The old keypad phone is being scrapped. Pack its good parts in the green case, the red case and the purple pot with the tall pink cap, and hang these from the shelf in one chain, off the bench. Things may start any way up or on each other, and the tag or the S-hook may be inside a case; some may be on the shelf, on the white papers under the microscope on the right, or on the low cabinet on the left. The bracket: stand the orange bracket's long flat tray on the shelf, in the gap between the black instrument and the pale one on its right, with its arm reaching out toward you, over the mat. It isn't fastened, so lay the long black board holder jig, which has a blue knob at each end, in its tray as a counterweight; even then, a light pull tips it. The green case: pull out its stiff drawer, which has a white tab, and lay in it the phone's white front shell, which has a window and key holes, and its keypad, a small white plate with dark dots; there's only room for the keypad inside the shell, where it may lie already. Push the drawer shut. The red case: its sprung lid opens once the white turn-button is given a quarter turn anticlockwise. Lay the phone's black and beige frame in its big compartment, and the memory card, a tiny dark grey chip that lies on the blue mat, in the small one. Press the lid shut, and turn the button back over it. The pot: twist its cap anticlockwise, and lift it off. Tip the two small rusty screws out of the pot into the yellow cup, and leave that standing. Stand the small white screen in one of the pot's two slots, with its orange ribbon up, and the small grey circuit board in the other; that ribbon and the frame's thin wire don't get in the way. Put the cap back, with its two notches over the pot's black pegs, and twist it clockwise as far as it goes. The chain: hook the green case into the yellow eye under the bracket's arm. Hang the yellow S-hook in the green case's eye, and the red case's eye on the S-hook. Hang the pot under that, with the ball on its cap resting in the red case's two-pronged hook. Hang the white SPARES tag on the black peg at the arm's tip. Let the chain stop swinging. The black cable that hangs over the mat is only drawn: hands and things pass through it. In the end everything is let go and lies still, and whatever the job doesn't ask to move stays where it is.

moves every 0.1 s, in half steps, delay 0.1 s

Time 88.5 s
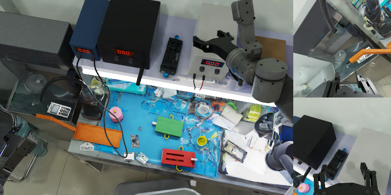C568 R543651361470551580595510529072e621660274 L394716306504548588562568460035e418703175

R430506551500518502500 L514522503519526551500
R434520548499520506500e442470544 L512524503519526552500
R440528546497518510500e451468533 L514524503519528551500
R454542544493518511500 L516528503517530549500
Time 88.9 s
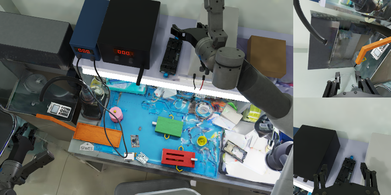C568 R529654372480551583598513516072e607657285 L396718308505534594521591465034e422702170

R452562541487516515500 L516530503515530551500
R466582527483514512500 L521534506513532549500
R481592516479514508500e475502510 L523536508510536547500
R497596506478514502500e485496507 L523542512504540548500
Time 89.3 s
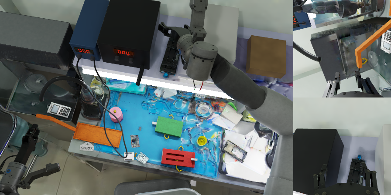C568 R522667379484558580597523502072e599658290 L400724309516528595477594476034e420701171

R508588503482514496500 L523548512500540546500
R512590495481516494500 L526552516494544545500
R513596491481516494500 L526560516488546541500
R509578491485512493500e490502503 L522554518481548538500
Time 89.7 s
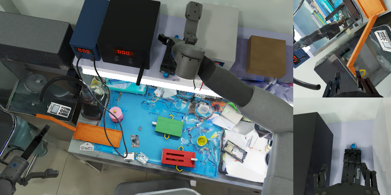C568 R524685379495568573597520488072e595659291 L406734311534537586441580489034e409696179

R509560493489508495500e494494503 L520552516477550534500
R504524498496504496500 L514542517475550532500
R500508500 L507538515471548533500
L501526514469548533500
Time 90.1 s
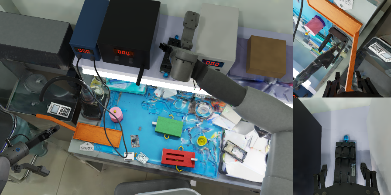C568 R526695378501573568597516482072e594659292 L410744314550560562422562503034e394684196

L497514514467548533500
R496500498e504482500 L498502518471538529500
Re504478500 L500492524474530524500e505502594
R502496502 L504486524491514511500
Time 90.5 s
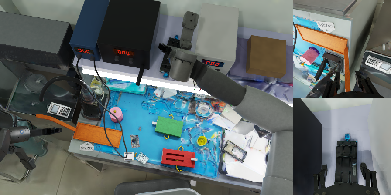C568 R525695377500573568597516482072e594658292 L410750314548583529412546515034e390680216

R502498502 L501490514
hold
hold
hold
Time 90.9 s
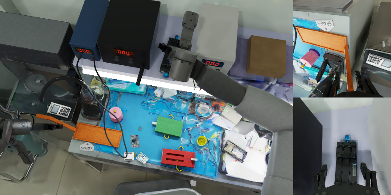C568 R526695378501573568597516482072e594656292 L411748316547585526412544518034e390679221

R505516510500504496500 L506522501498500502500
R510534519499508494500 L512542505
R506546526497510490500 L523554508
R505550530495512488500 L525558508498502502500
R502538524495508490500 L523546506e507510515
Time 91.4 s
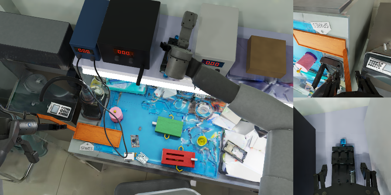C568 R528700382509573568596511475072e590657293 L413756318545585525411542518034e392683223

R501526516497504494500 L516530505e501500512
R499514508498500498470 L502512504500500500466
R496508500498498500470 L500504502500500500466
R496504496500500500481 L502500500500500500479
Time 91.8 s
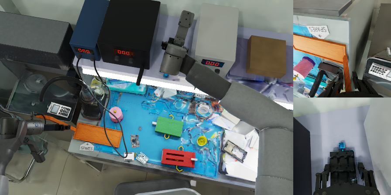C568 R528704386513574566596508473059e585658294 L416761319546585525411542518016e393684225

R498504496500500500486 L500502500500500500489
R498504498500500500486 L498502500500500500489
R498504498500498500486 L498502498500500500489
R498504498 L500502500
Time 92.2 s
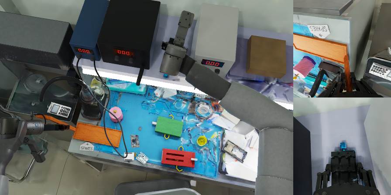C568 R528704385513574566596508473057e585658294 L416761319546585525411543518012e393684225

R498504498
R498504498
R498504498
R498504498
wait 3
R498482498 L500484498
R498460498500500498490 L500468498
R488432497507490491490 L515454493500496502490
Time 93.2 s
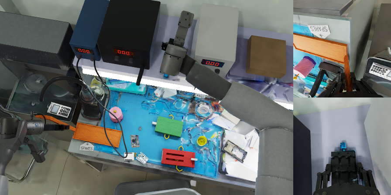C568 R528704385513574566596507473057e585658294 L416760319546586524411542518012e392684225

R478414498517482486490 L533448489500494502490
R484402499519480486490 L552450477498496500490e485474471
R496396504517482484490 L558454473498494502490e485466471
R507390515515484487490 L557458467496494504490
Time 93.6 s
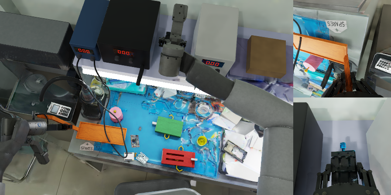C568 R525689384511568573599499485057e586651294 L423750316543586526410542512012e390680220

R510390521513486489490 L561458468496494502490
R515394535511490491490e501440492 L560456472496494502490
R514396543511492491490e491438491 L560452474494494503490e488456495
R515400553509492489490 L558450477494492503490e490458503
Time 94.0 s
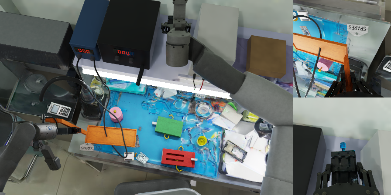C568 R527671389509562578600491496057e587642293 L435742310540588525409540505012e388675216

R509408557507490489490 L554448481494492503490
R526422544501486490490 L559446485494492497490
R539436527495484488490 L559442489493490495490
R559460491493480493490 L547450492494492497490
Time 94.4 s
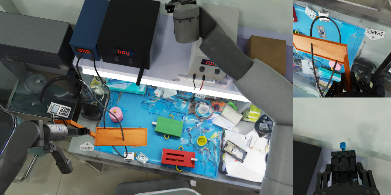C568 R529657397505561579598483507057e585634291 L447732306539590522409541494012e387671218

R570478457492476497490 L540458496496496496490
R576482455494478501490 L522476500
R569476466498480502490 L510490501
R562474478500486504490 L504496500
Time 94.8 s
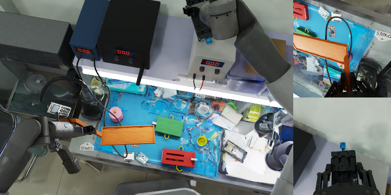C568 R542654391494566575595481525057e599632286 L452726305539590521410542490012e388671220

R557472487502492504490e551486463 L504496500
R532476493e528482475 L504496500
R516480501 L504496500
R500486502 L502496500
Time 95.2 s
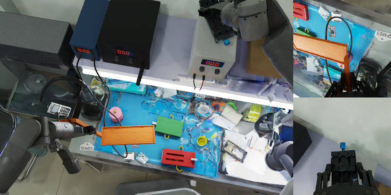C568 R551652388489567574594482530057e608631281 L453726305539590521410542490012e388671220

R500488502
R500488500
R500488500
R500488502
R502486502
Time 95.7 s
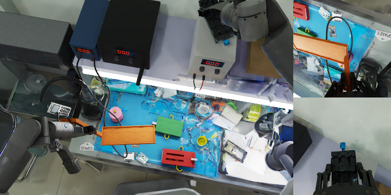C568 R551652388489567574594482530057e608631281 L453726305540589521410542490012e388671220

R502486502
R500488502
R500488502
R502488502
R502488502
R500488502
R500488502
R502488502
R502488502
R500488502
R500488502
R502488502
R502488502
R500488502
R500488502
R500488502
R502488502
R502488502 L509482505500494496490
R500490502 L515466511499490494490
R500490502 L524438522499486492490
R500490500 L535416529499480486490
R500490500 L539406535502478482490
